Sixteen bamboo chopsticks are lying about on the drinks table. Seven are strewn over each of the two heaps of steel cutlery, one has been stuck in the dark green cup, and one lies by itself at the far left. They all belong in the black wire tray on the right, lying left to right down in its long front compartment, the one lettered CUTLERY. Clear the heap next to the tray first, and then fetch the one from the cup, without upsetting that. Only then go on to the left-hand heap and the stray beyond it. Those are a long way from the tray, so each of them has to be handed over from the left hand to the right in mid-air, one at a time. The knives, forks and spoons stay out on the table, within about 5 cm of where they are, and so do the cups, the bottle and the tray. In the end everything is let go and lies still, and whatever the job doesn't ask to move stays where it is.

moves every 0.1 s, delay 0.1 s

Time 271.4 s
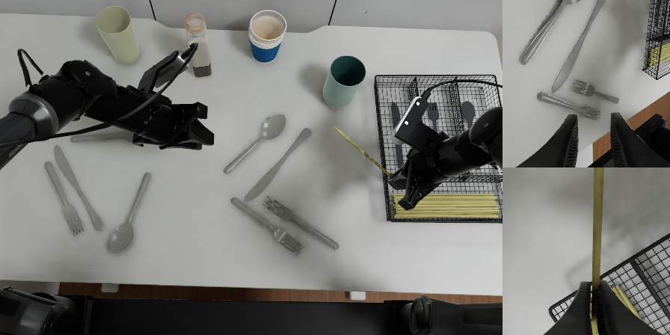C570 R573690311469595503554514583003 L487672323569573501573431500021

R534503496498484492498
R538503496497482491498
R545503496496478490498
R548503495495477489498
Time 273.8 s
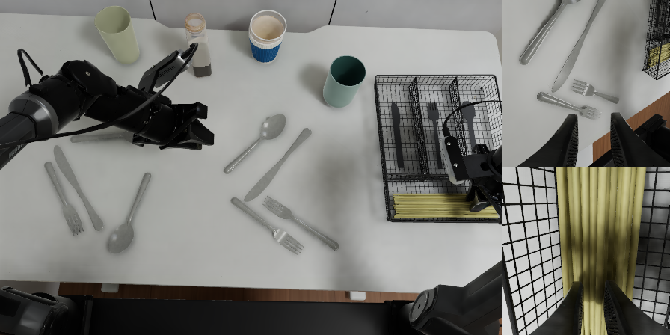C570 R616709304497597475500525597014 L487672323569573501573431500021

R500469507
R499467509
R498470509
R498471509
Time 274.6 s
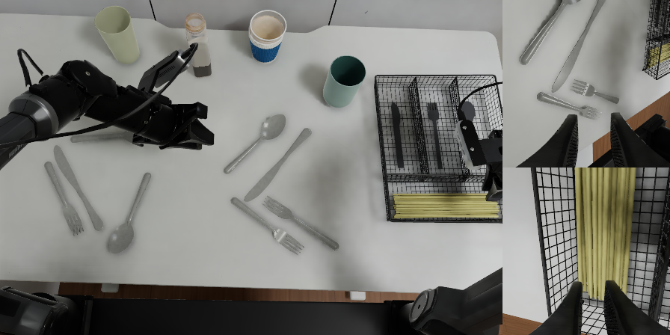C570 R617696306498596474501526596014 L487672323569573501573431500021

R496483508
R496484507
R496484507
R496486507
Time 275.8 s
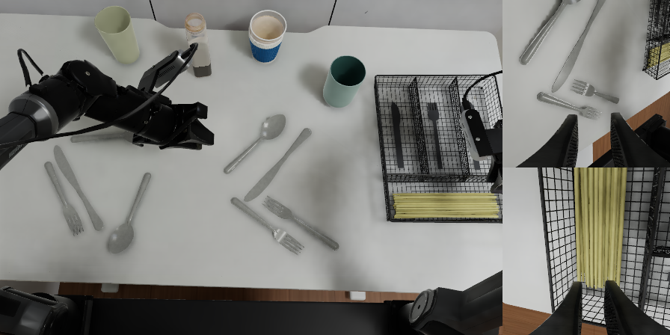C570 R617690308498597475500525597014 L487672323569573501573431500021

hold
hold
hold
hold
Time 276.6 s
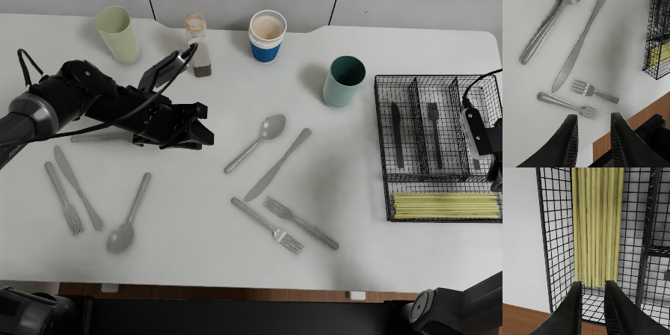C570 R616689309498597476500524597014 L487672323569573501573431500021

hold
hold
hold
hold
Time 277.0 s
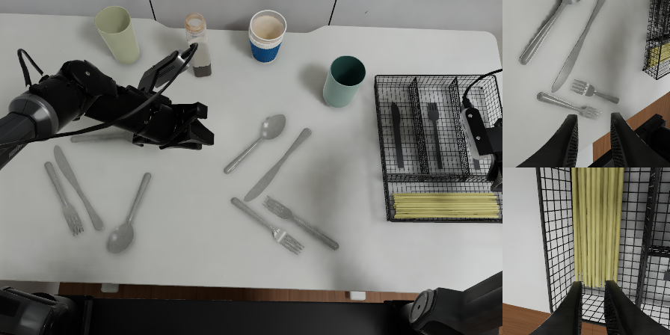C570 R616689309498597476500524597014 L487672323569573501573431500021

hold
hold
hold
hold
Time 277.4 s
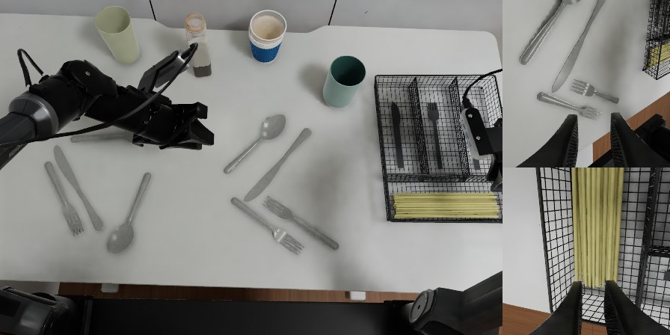C570 R616689309498597476500524597014 L487672323569573501573431500021

done
